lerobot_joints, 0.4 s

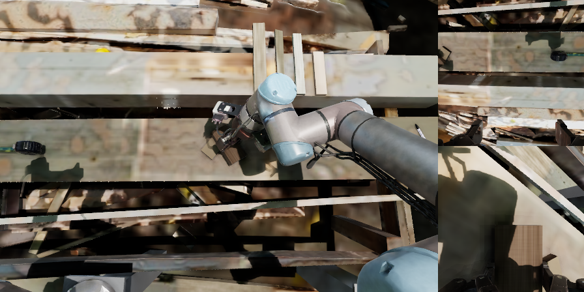R joints 110 -55 106 -136 -68 -15, 463 30 711, -18 33 -93, -53 76 38, 58. L joints 73 -126 111 -102 -83 -16, 371 446 1173, 48 -1 -88, -2 100 -2, 88. Camera 261 47 1548, 23 2 -97, 2 -100 -1
{"right_j1.pos": 109.6, "right_j2.pos": -54.9, "right_j3.pos": 105.5, "right_j4.pos": -136.5, "right_j5.pos": -67.9, "right_j6.pos": -14.8, "right_grip.pos": 67, "left_j1.pos": 72.9, "left_j2.pos": -126.4, "left_j3.pos": 111.4, "left_j4.pos": -102.1, "left_j5.pos": -82.6, "left_j6.pos": -15.9, "left_grip.pos": 100}

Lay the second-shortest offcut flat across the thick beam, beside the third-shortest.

{"right_j1.pos": 109.5, "right_j2.pos": -59.3, "right_j3.pos": 104.5, "right_j4.pos": -131.3, "right_j5.pos": -68.3, "right_j6.pos": -14.1, "right_grip.pos": 20, "left_j1.pos": 72.9, "left_j2.pos": -126.4, "left_j3.pos": 111.4, "left_j4.pos": -102.1, "left_j5.pos": -82.6, "left_j6.pos": -15.9, "left_grip.pos": 100}
